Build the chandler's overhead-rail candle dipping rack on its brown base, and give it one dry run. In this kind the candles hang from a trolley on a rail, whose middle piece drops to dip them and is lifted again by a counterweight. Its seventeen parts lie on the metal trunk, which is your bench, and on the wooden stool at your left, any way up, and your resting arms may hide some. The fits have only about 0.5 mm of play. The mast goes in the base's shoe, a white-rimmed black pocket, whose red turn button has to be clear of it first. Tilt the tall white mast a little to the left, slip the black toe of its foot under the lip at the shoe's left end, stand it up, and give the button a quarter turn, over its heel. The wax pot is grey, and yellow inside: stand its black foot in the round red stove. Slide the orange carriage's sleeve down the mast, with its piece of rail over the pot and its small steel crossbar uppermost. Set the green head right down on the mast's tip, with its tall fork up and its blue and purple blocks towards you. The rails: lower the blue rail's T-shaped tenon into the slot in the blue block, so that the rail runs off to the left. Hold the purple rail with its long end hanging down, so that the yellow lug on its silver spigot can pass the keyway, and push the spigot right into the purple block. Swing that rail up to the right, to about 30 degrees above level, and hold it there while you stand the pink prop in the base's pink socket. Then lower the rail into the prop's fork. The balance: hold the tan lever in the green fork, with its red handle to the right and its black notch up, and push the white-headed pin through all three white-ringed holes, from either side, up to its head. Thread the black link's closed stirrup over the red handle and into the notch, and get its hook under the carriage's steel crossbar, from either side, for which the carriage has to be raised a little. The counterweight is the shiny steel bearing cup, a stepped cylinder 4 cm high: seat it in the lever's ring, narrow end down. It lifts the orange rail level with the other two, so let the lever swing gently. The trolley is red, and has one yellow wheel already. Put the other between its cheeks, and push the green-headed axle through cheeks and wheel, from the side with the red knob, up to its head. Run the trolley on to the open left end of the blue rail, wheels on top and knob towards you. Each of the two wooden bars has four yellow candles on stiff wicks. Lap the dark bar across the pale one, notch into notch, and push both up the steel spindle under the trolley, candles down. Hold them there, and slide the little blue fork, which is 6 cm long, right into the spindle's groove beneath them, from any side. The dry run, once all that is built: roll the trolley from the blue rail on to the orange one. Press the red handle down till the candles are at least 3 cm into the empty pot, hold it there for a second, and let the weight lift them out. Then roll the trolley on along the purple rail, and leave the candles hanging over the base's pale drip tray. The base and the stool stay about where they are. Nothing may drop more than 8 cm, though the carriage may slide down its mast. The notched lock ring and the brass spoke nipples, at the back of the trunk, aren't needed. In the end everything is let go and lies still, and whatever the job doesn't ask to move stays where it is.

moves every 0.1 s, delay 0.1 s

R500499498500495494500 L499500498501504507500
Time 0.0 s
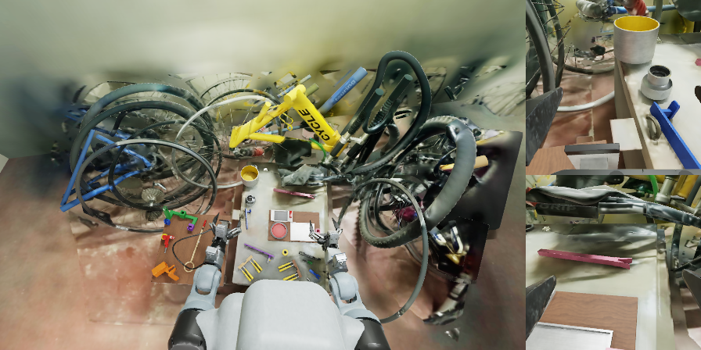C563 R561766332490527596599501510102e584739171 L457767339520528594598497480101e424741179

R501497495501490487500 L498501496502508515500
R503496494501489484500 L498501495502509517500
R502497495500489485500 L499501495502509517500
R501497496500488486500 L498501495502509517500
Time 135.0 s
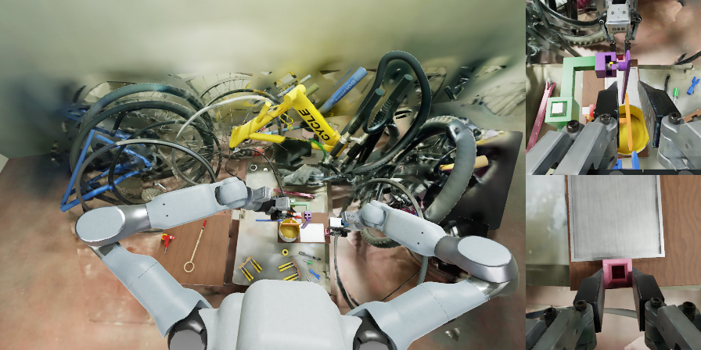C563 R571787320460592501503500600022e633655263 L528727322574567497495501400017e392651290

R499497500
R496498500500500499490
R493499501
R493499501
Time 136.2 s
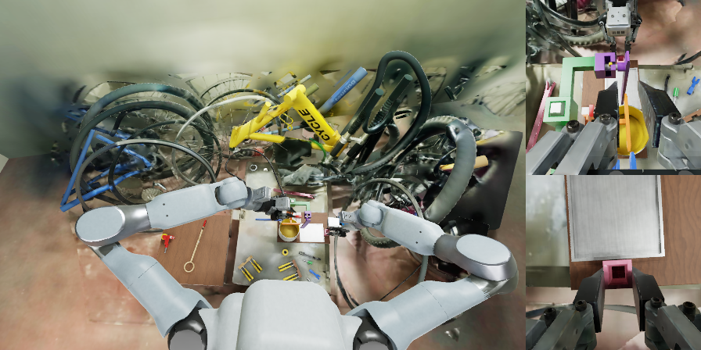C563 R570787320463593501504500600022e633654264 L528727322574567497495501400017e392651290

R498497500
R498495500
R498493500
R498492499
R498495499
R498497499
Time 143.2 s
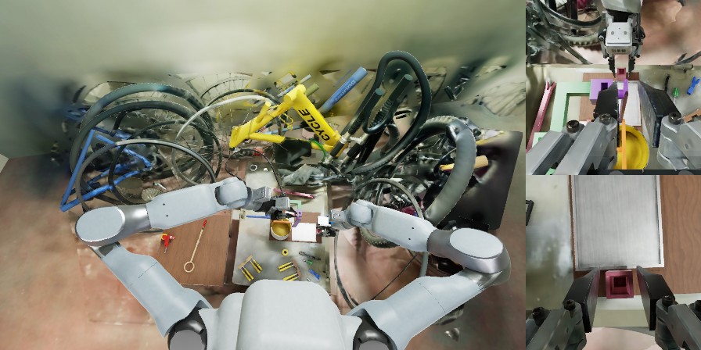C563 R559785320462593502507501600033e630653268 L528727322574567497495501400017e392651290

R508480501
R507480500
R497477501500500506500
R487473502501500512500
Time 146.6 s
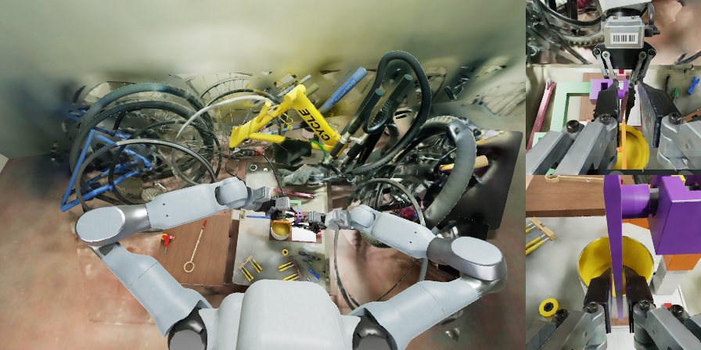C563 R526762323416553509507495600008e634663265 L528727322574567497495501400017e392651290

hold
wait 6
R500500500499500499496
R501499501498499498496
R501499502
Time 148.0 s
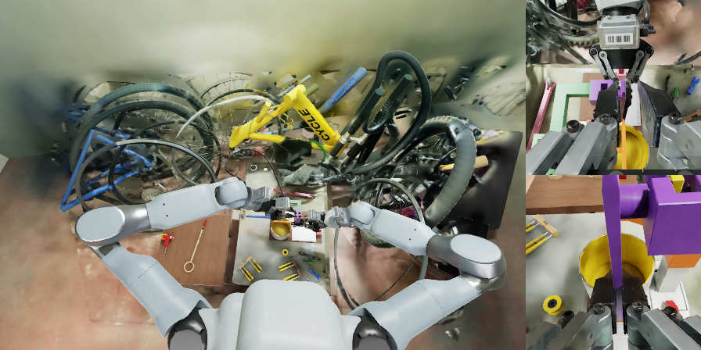C563 R526761323417555506506498600005e633662266 L528727322574567497495501400017e392651290

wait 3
R503501501500500499509
R506501500
R507501499
R508502499499501498500
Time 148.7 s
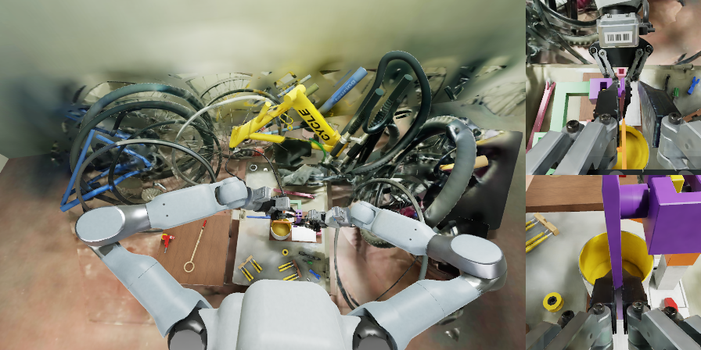C563 R527762323417556506506498600005e633661266 L528727322574567497495501400017e392651290

R508502499
R506501499
R507502498500500498500
R508502498
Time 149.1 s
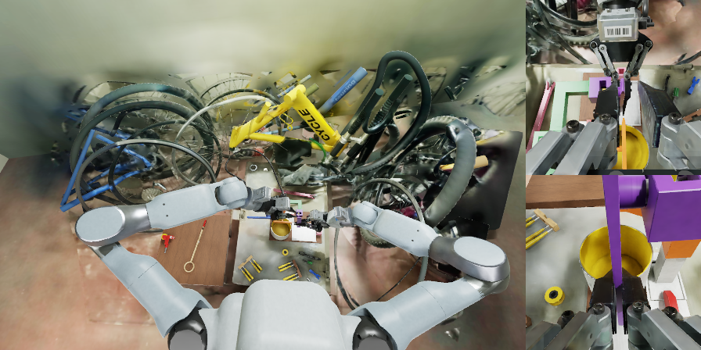C563 R529762323418557506506498600005e634661264 L528727322574567497495501400017e392651290

R506501498
R506501498499500498500
R508501499499500497500
R507501499
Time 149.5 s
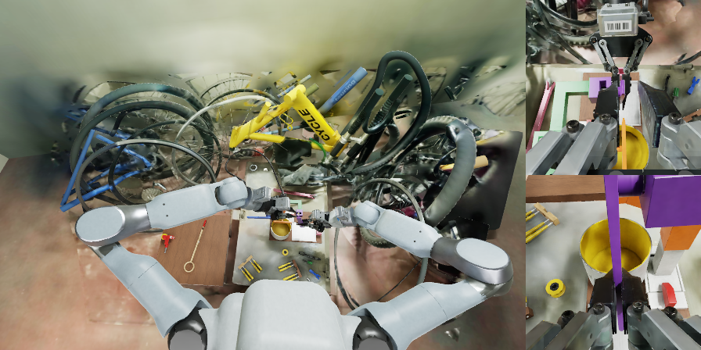C563 R532762323420560506506498600005e635660263 L528727322574567497495501400017e392651290

R507500498500501498500
R508500498500501497500
R500500500500500500500
R500500500500500500500
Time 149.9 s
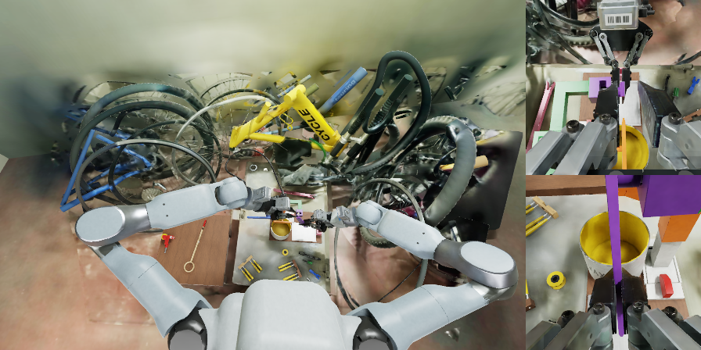C563 R534762323421562507506498600005e635659261 L528727322574567497495501400017e392651290

hold
hold
hold
hold
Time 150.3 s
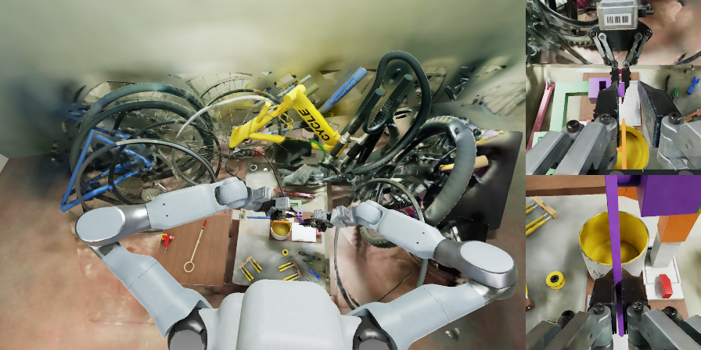C563 R534762323422562507506497600005e635659261 L528727322574567497495501400017e392651290

R503499499500500499500
R506498498500500497500
R506497498500500497500
R505497499499500497500
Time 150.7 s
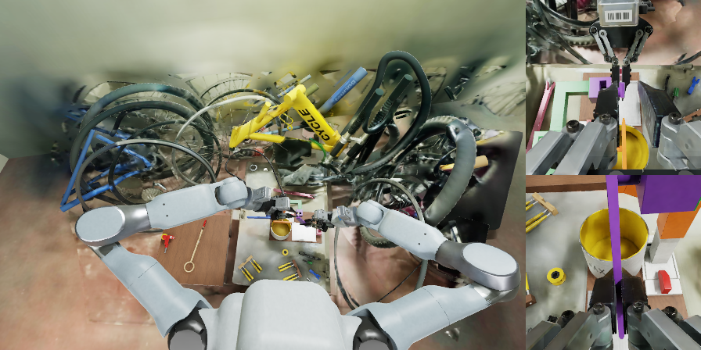C563 R536761323424564507507497600005e636658260 L528727322574567497495501400017e392651290

R506497499499500497500
R505497499500500497500
R505496499500500497500
R505496499500500497500
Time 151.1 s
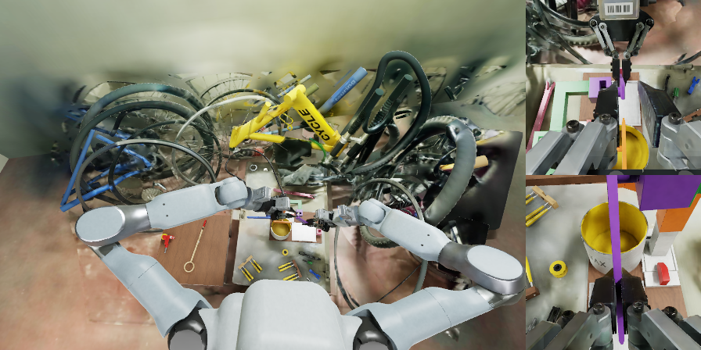C563 R538760322426567507507498600005e636657258 L528727322574567497495501400017e392651290

R505496499
R505495499500500498500
R505495499499500496500
R504496499500500497500
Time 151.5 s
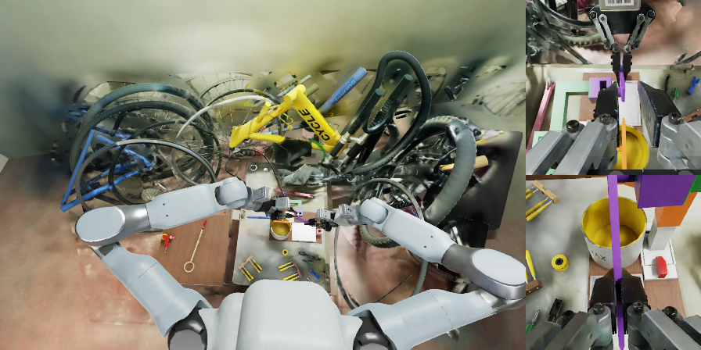C563 R540758322429570507507498600005e637656256 L528727322574567497495501400017e392651290

R503495499500500497500
R504494499499500497500
R503495499
R503495499500500498500
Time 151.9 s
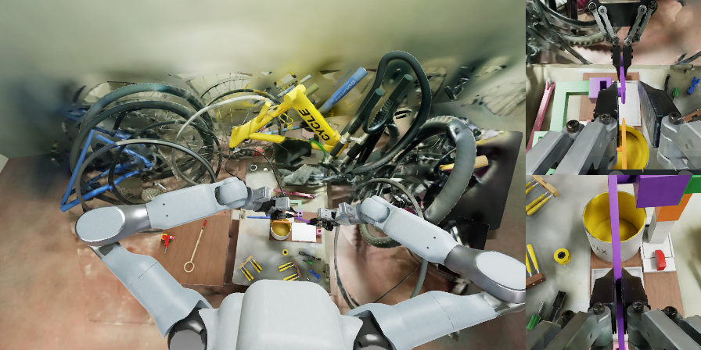C563 R542757322432573506507498600005e637654254 L528727322574567497495501400017e392651290

R504494499500500496500
R503494499500500497500
R502494499500499497500
R503494499500499497500
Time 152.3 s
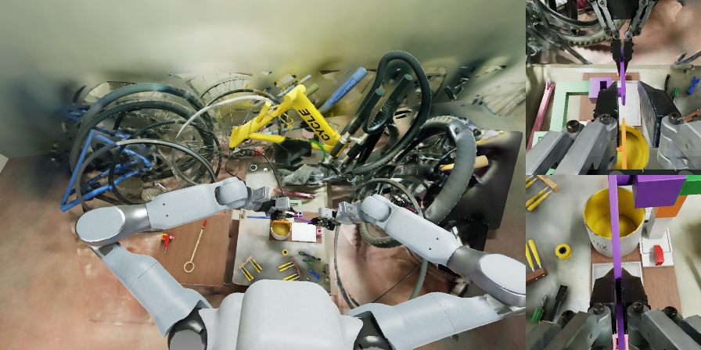C563 R543755322436576506507498600005e637652253 L528727322574567497495501400017e392651290

R502494499500500497500
R501494499500500497500
R501493499500500497500
R501493500
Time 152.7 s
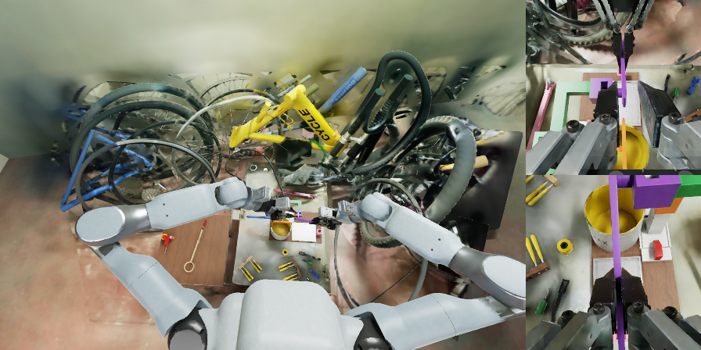C563 R545753321439579506507498600005e637651252 L528727322574567497495501400017e392651290

R501493499500499498500
R501493499499500497500
R500492500500500497500
R499492500500499497500
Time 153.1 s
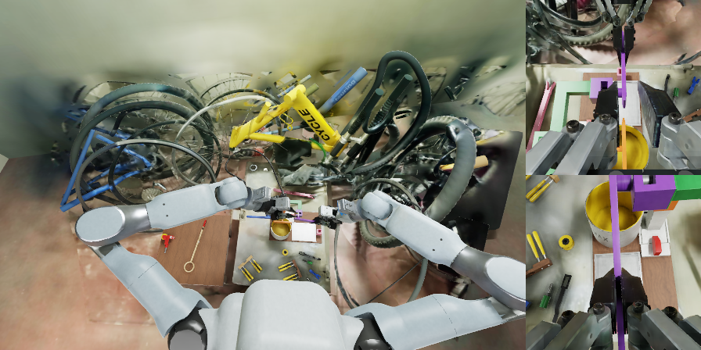C563 R546750321442582506507498600005e636649251 L528727322574567497495501400017e392651290

R499491499500499497500
R499492500
R499492500500500498500
R499492499500500497500
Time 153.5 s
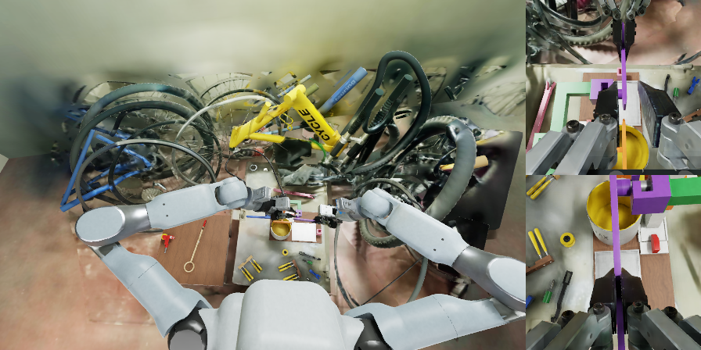C563 R546748321446584505507498600005e635646251 L528727322574567497495501400017e392651290

R498491500500499497500
R498492499500500497500
R498492500500500497500
R497492500
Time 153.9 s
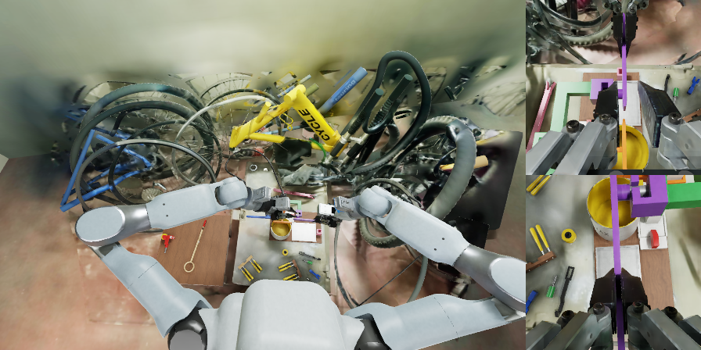C563 R546745321450586505508498600005e634644251 L528727322574567497495501400017e392651290

R497492500500499498500
R497492500500500497500
R496492500500500497500
R496492500500499497500
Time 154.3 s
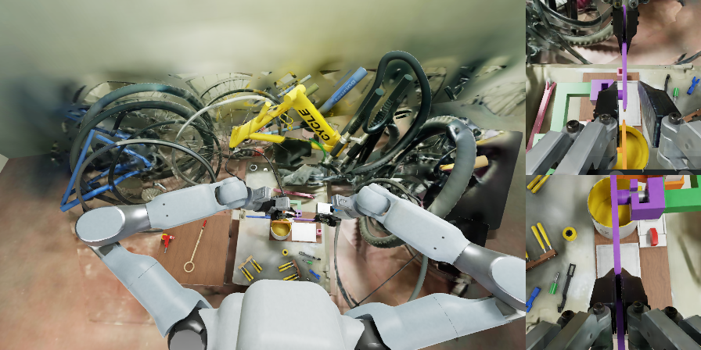C563 R546743321454588505508499600005e633641252 L528727322574567497495501400017e392651290

R496491500500499497500
R496491500
R496492500500500498500
R495492500500500497500e488481504
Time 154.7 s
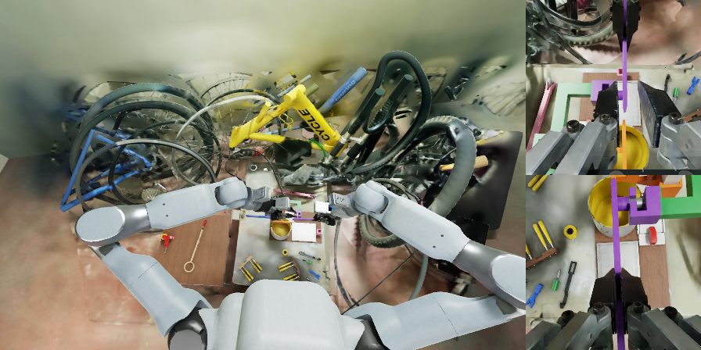C563 R545740321457590505508499600005e631638253 L528727322574567497495501400017e392651290

R495493500e487480504
R496493501501499497500
R496493500500500496500
R496494500
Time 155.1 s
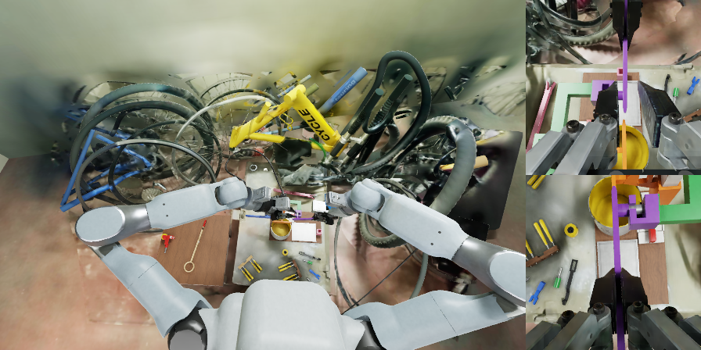C563 R544738321462592504508498600005e627632254 L528727322574567497495501400017e392651290

R497496500
R498498500e494492500
R498498500e494492501
hold
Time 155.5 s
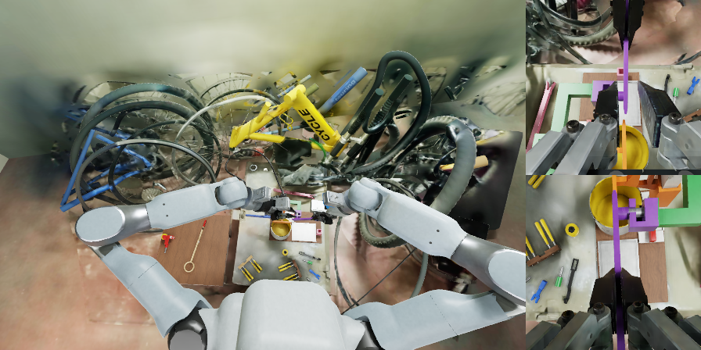C563 R544737321463593504508498600005e625629255 L528727322574567497495501400017e392651290

hold
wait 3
R498498500 L503504499499501499500
R497497501 L505508499499502498500
R497497501 L503508499
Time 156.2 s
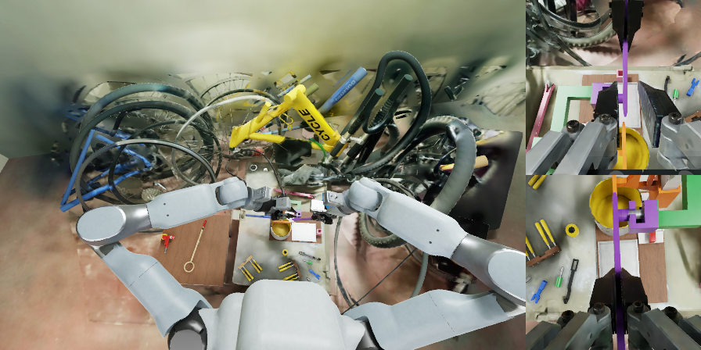C563 R543736321463593504508498600005e623627255 L529728322575566496493501400017e393652290

R497496501e492489500 L503507499499501499500
R497496501e490487500 L504506500499502498500
R499497501 L504508500
R500498501 L503508500499501498500
